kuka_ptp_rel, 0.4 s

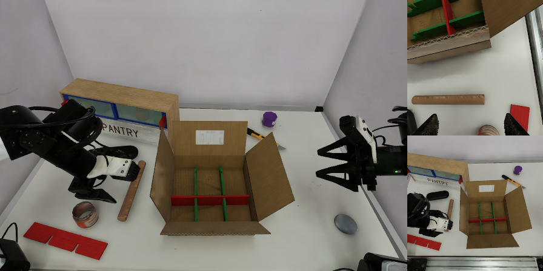R joints -10 55 57 -71 -63 -67, 188 -278 274, 31 85 -42, -94 34 0, 63. L joints -41 68 60 -58 17 57, 172 186 185, 11 -48 -87, -97 14 -20, 67. Camera -183 -18 678, 74 0 -67, 2 -100 2

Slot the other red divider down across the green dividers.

R: GRIP(63.5)
L: PTP_REL {A1 0.84, A2 -3.27, A3 -10.02, A4 0.15, A5 0.18, A6 3.09}
L: GRIP(68.1)
